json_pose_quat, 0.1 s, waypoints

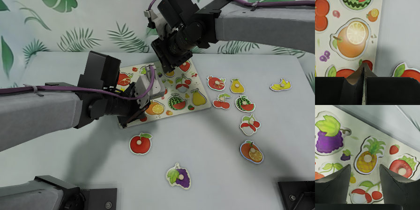R 403 53 40, 40 32 -86, 64 -77 0, 43. L 232 142 25, 22 -68 -70, -94 -33 2, 0. Camera 12 114 512, 46 -3 -89, -3 -100 2
{"right": {"position": [0.403, 0.053, 0.040], "rotation": [0.089, -0.907, -0.326, -0.251], "gripper": 0.043}, "left": {"position": [0.232, 0.142, 0.025], "rotation": [0.233, 0.753, -0.532, 0.311], "gripper": 0.000}}

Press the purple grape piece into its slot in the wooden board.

{"right": {"position": [0.383, -0.006, 0.094], "rotation": [0.128, -0.864, -0.399, -0.278]}, "left": {"position": [0.231, 0.146, 0.019], "rotation": [0.225, 0.763, -0.527, 0.299]}}
